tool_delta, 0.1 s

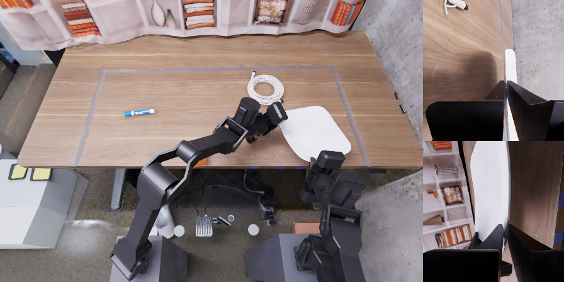R 310 665 292, 3 40 92, -10 91 -40, 3. L 226 666 440, 83 35 43, 41 -91 -4, 2. Camera 775, 0 88 48, 100 0 0

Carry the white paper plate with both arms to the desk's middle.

R498484493509500500497 L504517493490500501498
